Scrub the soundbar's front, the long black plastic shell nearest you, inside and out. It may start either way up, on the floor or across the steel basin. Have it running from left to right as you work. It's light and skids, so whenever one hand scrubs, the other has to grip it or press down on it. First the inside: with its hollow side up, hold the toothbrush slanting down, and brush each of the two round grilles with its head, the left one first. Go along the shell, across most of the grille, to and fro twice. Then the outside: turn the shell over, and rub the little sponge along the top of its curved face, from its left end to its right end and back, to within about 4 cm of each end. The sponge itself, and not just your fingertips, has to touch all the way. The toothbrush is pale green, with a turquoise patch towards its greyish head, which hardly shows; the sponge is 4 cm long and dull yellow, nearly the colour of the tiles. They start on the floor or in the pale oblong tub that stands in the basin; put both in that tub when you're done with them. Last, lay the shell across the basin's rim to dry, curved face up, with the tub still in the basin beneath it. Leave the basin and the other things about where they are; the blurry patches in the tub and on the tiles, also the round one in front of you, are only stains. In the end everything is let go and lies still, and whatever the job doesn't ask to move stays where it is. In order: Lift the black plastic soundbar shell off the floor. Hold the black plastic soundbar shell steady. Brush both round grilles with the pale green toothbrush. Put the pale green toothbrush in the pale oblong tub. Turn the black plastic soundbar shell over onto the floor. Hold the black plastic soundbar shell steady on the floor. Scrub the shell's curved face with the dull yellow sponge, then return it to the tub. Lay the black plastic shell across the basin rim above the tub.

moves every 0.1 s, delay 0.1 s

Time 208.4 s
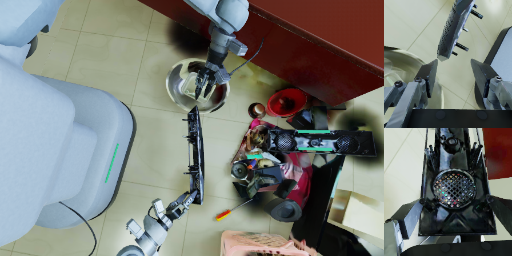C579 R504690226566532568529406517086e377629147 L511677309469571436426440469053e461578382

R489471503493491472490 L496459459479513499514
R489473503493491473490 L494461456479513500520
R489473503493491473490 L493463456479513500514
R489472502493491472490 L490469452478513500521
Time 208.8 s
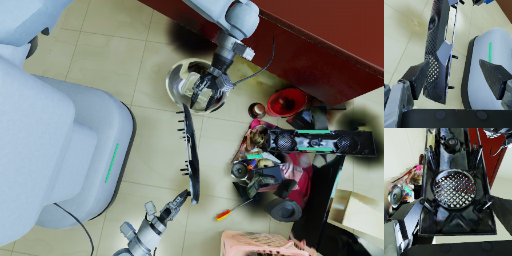C579 R500677228566511574485405527086e375626144 L508660291456549425423436503075e467582378

R490471501493491472490 L488475451478513500514
R491473501493491473490 L485503459485510500512
R492473502493491473490 L485526468492506500506
R493478501494493478490 L487535479497502501500
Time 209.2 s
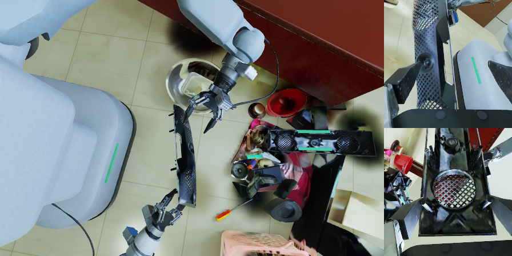C579 R496665229556494582446422531086e378626142 L503659274446532422424441528091e476589371

R495483500496495483490 L489533486
R495487501497496486490 L494525493
R496488501497496488490 L494518495
R497493501498498493490 L497510498e504499497
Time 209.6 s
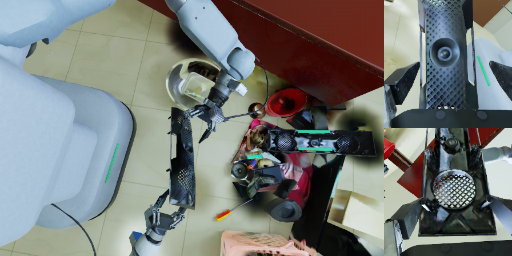C579 R494659229549487586428437531086e380626141 L500669269446531422425441529092e478594367

R499498500 L498504499e503497499
hold
hold
hold
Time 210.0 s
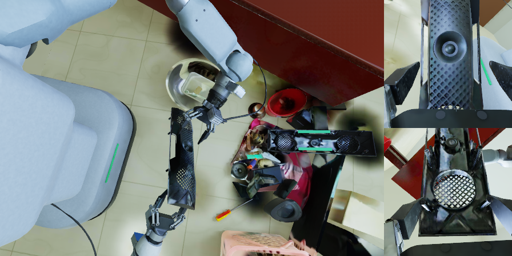C579 R495658229548486587427439531086e381626141 L500670269445531422425440529092e479594366

L497504492
L493507484500501502500
L488507481499502503500
L488507482
L489507486
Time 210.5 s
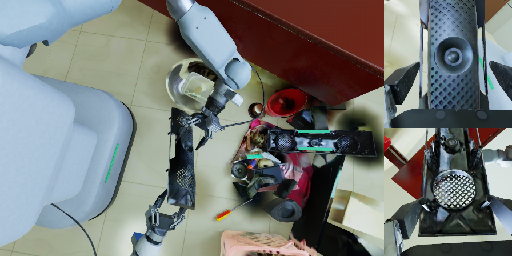C579 R494658229548486587427439531086e381626141 L497672262444530422426440530092e481596364

L488505487
L492502493500500501467
L496501498500500501467
L499500500500500501475
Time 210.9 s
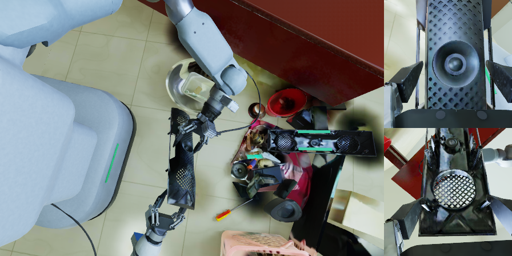C579 R494658229548486587427439531086e381626141 L494673259444530423426439530073e481598363

L499501500500500500486
L499501501500500500486
L499501501500500500486
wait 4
R500499500500500500517
R500499500500500500517
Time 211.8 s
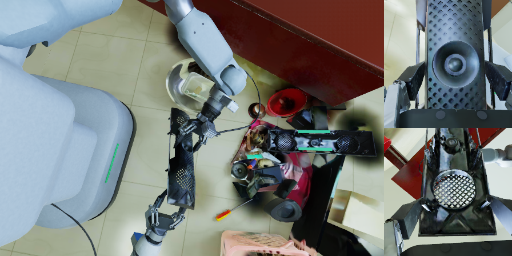C579 R494659229548486587427439531087e381626141 L494674259444530422426439530074e481598364

R500499500500500500514
R500500499500500500505
R494502488
R488504477
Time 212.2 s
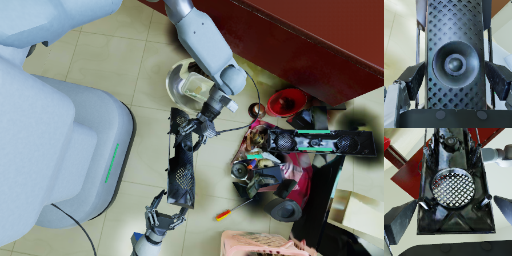C579 R493658228547485587426440530101e379623139 L494674259444530423426439530074e481597363

R483495465501502508500 L501511494502500496490e507496496
R480482460503503515500 L502523488505500492490e508498493
R487475473504504523500 L501540479508502487490
R496476489505506529500 L503553473510502482490
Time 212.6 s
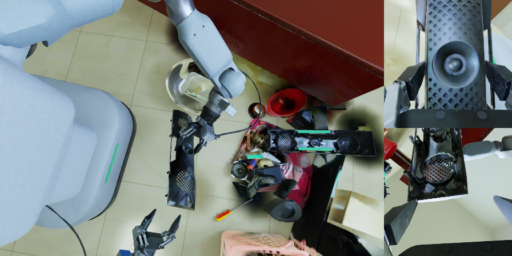C579 R488653213555493583442424531101e374610132 L496684255449542425420446525074e483598361

R498492494506506531500 L502560468511502480490
R497511491506505530500 L501561468511501480490
R499529486506505531495 L500563468512502480490e504526477
R501535483506506531495 L499563469512502480490e502530473
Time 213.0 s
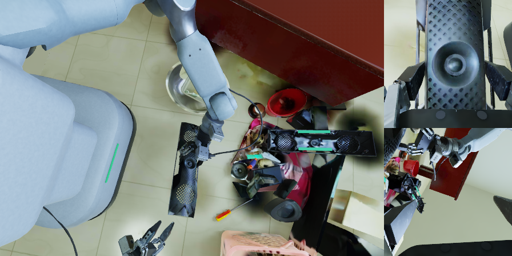C579 R488655209561512578485405526101e372596125 L499711244464569436407470519074e487604352

R502540480506507531494 L501558467510501481490
R502543478506506531500 L500555471510501482490
R503546477506506531500 L500546479509501486490
R504547477505507531500 L499536484507501489490
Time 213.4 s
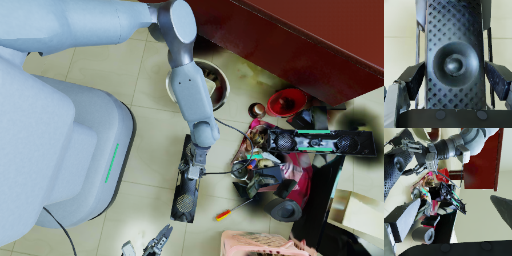C579 R489672200558532575532406516095e374596124 L500733232483583447402492518074e488615341

R504548478505507531495e519513499 L502525491504500493490e495516485
R504548477506506530495e524515499 L499517495503500496490e494513490
R504549476506506530494 L501514499
R504550476505506531500 L501511497
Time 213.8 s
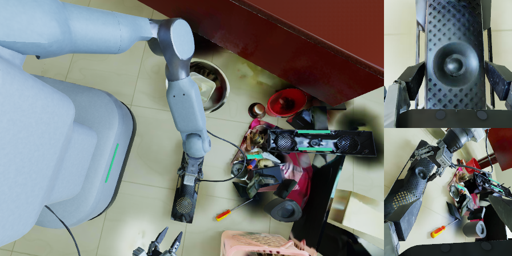C579 R489691192546549574571429503090e382603125 L500741229490587452402498518074e487620335

R504549476505506531495 L502507499500500499518
R505549475505507531500 L501503501500500500518
R505551474505507531495 L500500500500500500515
R505551474505507531500 L500500500500500500505
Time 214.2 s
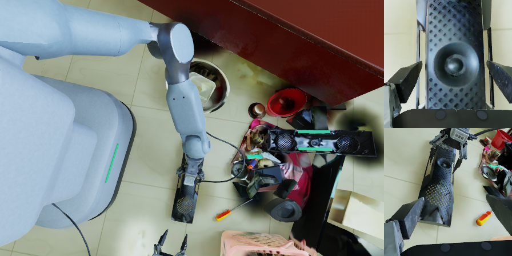C579 R490710184527560575594468491085e396613129 L501742229490587452402499518090e486621334

R506548476505507527500
R505544478504506523500
R502536485501504514500
R502527491500503505500
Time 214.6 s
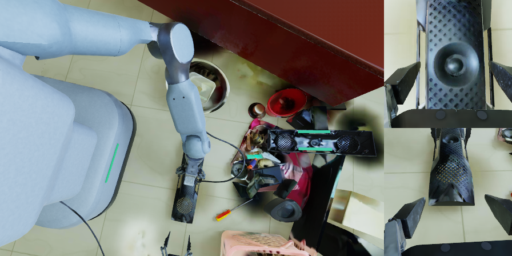C579 R492726178514562577599499483083e412624136 L501742229490587451402499518090e486621334

R499515496
R499506499
hold
hold
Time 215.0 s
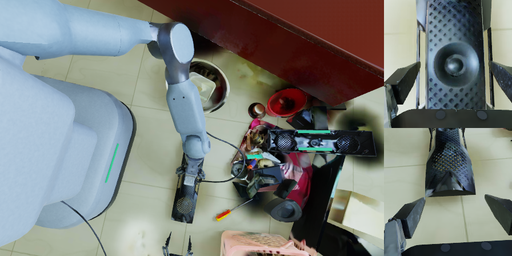C579 R492730176514562577598500482083e416626139 L501742229490587451402499518090e486620334

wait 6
R501504512 L500488500
R502507524 L500477501
R502510539 L504471516500489500500
R502512544 L506473531500478500500
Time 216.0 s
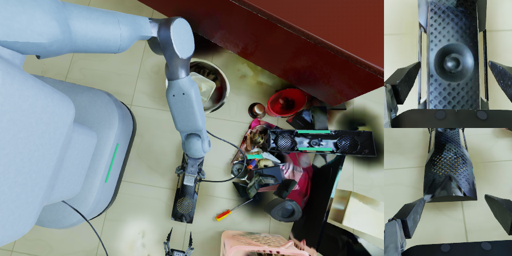C579 R493733184514562577598500482083e416628141 L502735231494587451401499511090e484618341

R502512536 L501483546500473502494
R501510525 L498486545499471502494
R500512511 L501488548500470501491
R498515504 L500488548500470501494
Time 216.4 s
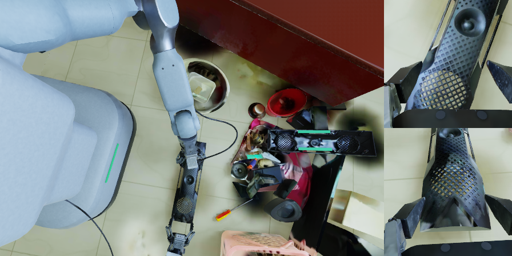C579 R494737195514562577599500483083e417631145 L505730252513588454405498469084e472615359

R495513499 L501488548500470502492
R493510495 L502488548500470502495
R490510493 L504488548500469501493
R487512493 L504489549500469501495
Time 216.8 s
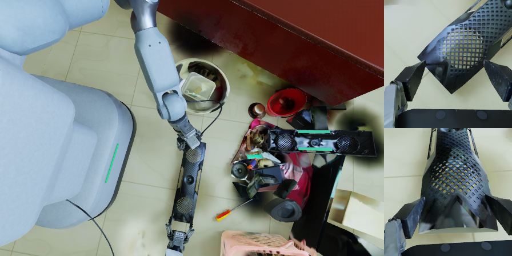C579 R493739195515561578599498483083e418632147 L507726273530589465428497430076e459610371

R487511493499500503500 L503489549500470501493
R488511493498500503500 L505489550500470500495
R488511493498500504500 L504490549500470501493e479489514
R488510494498500503500 L504490550501470501495e481490511
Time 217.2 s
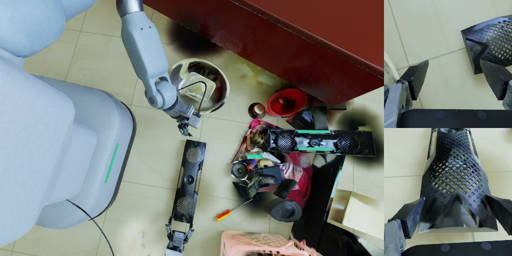C579 R493740195515560579599498483083e418633147 L508722294541589481466496406069e451604378

R488510493498500503500e494503502 L505489550501469501493
R487510494498501503500 L505489550500469501495
R488510494498501503500 L506490551500469500493
R488510494498500503500 L507490552501470500495
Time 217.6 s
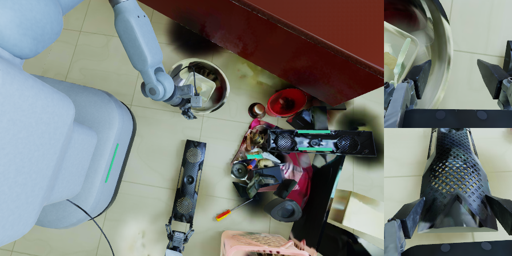C579 R493740195515560579598498483083e418633148 L510718316544590502511497401062e446599382

R488510494498500504500 L506493551501470501492
R488510494498500504500 L508494551501469501494e493497503
R488510494497500503500 L508500553502469501493e492503501
R488510494498500503500 L508504553501469500495
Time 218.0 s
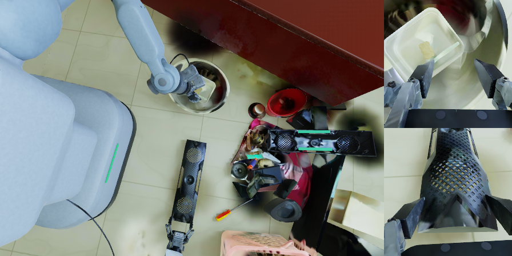C579 R493740195515560579599498483083e418633148 L512717336536591521553499415053e444599382

R488510494498500503500 L506523546501474500494
R488510494498500503500 L506539540502478500500
R488510494498500503500 L501548523501487501500
R488510494498500503500 L503545511501495500500
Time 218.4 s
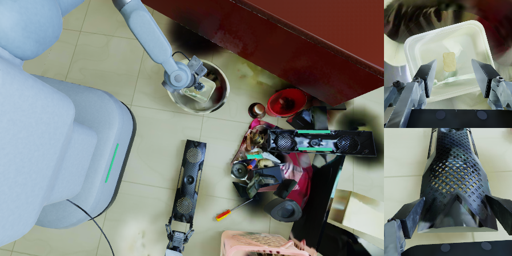C579 R493740195515560579599498483083e418633148 L514729350528591532575500434048e442606379

R488510494498500503500 L501535505
R488510494498500503500 L499526503e494519489
R488510494498500503500 L501511504e494510494
R488510494498500503500 L499504502
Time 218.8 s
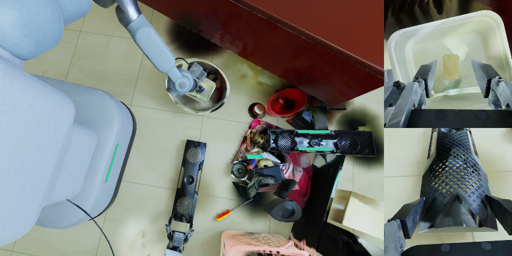C579 R493740195515560579599498483084e418633148 L513740351527591532576500435048e441614375

R488510494498500504500 L501500502
R488510494498500504500
R488510494498500503500
R488510494498501503500
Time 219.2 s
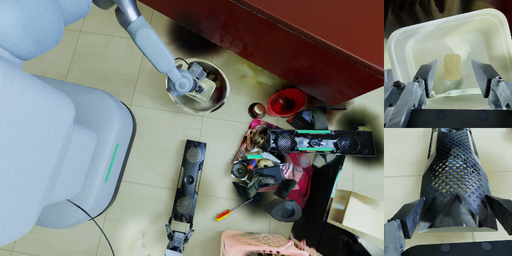C579 R493740195515560579599498483084e418633148 L513740351527591533576500435048e440615374

R488510494498501503500
R488510494498500503500
R488510494498500503500
R488510494498500503500
R488510494498500503500 L500503500
R488510494498500503500 L500506501500498500500
R488510494498500503500 L500507501
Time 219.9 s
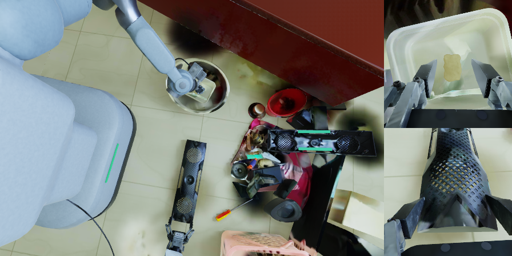C579 R493740195515560579599498483084e418633148 L513741351527591533576500435048e440616374

R488510494498500503500 L500507501500497500500
R488510494498500504500 L500507502500497500500
R488510494498500504500 L500507501500497500500
R488510494498500503500 L501507502
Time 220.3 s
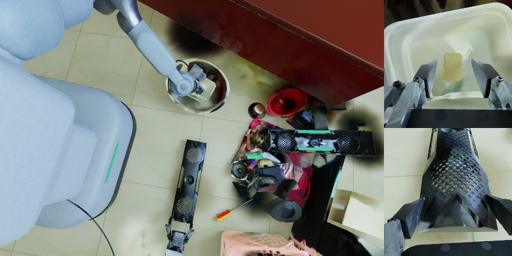C579 R493740195515560579599498483084e418634148 L513744351526591534578501438048e441618372

R488510494498501503500 L501507501500498500500
R488510494498501503500 L500506502
R488510494498500503500 L500506501
R488510494498500503500 L500507501
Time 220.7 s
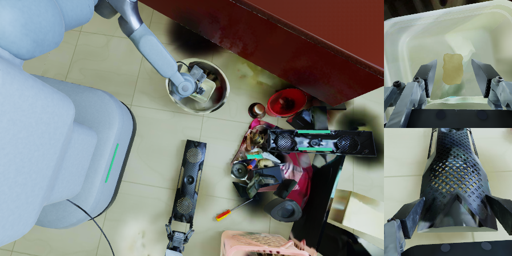C579 R493740195515560579599498483084e418634148 L514747352525591534580500439048e441620370

R488510494498500503500 L499507500
R488510494498500503500 L499506500
R488510494498500503500 L500505500
R488510494497500503500 L500504500
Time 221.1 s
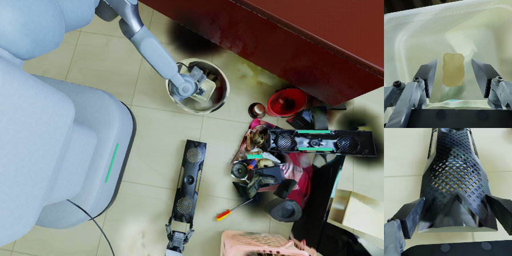C579 R493740195515560579599498483084e418633148 L514749352525591534580500440048e441622369

R488510494497500503500 L499504500
R488510495498500503500 L497504499
R488510494498500503500 L500500500
R488510494498500503500
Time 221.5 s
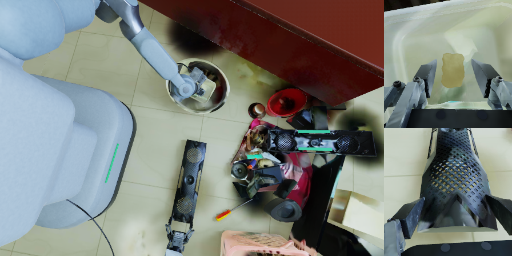C579 R493740195515560579599498483084e418633148 L514750352526590534580500439048e441622369

R488510494498500503500
R488510494498500503500
R488510494498500503500
R488510495498500503500
R488510494498500504500 L499500500500500500460
R488510494498500504500 L500500500500500500460
R488510494498501503500 L499500500500500500471
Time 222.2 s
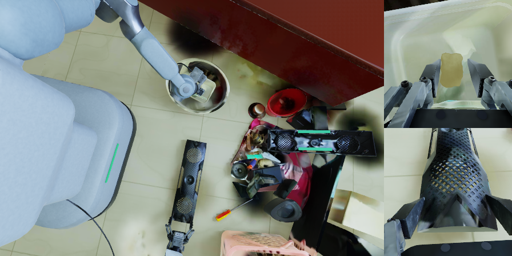C579 R493740195515560579599498483084e418633148 L514749351526591534580500439021e441622369

R488510495498501503500 L500500501500500500488
R488510495498500503500 L500500501500500500488
R488510495498500503500 L500500500500500500488
R488510495498500503500
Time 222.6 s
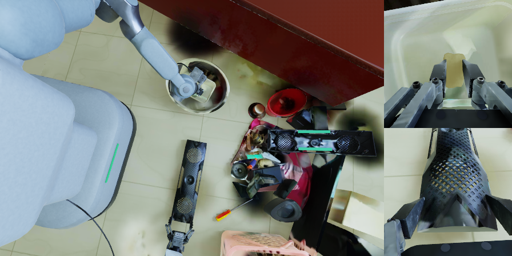C579 R493740195515560579599498483084e418633148 L514749352525591534579500439021e441620370

R488510495498500503500
R488510495498500503500
R488510495498500503500
R488510495498500503500
R488510495498500503500
R488510495498500503500
R488510495498500503500
R488510495498500503500 L500488500
R488510495498500503500 L500475500
R488510495498500503500 L502454494500504498490
R488510495498500503500 L501440487499509497490
R488510495498500503500 L500446472497520495490
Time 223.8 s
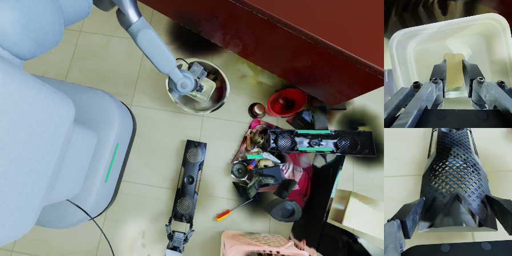C579 R493740195515560579599498483084e418633148 L514733351528590533576500435021e440612376

R488510495498500503500 L499459461495529493490e492459523
R488510495498500503500 L491477456495532494490e492468517
R488510495498500503500 L491485460496531494490
R488510495498500503500 L493491461497531494490
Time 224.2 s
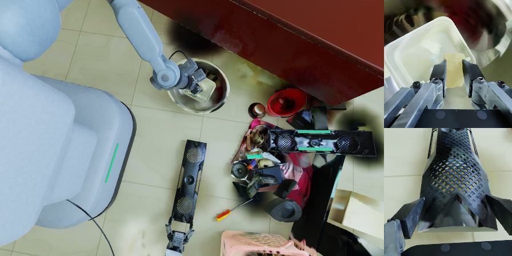C579 R493740195515560579599498483084e418633148 L515721336548587511541488410021e439598384

R488510495498500503500 L493495464497531494490
R488510495498500503500 L493499464497531493490
R488510495498500503500 L493500467497531493490
R488510495498500503500 L493502467497530494490
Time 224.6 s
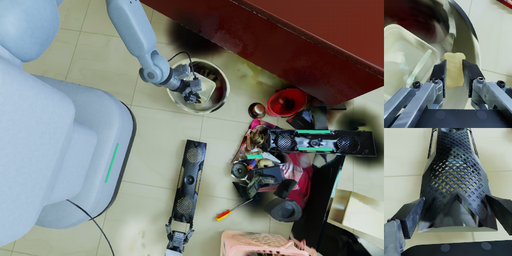C579 R493740195515560579599498483084e418633148 L513719319556581482495481402021e439592386

R488510495498500503500 L495501470498530494490
R488510495498500503500 L497500468498530493490
R488510495498500503500 L498500469498530493490
R488510495498500503500 L499500468497530493490
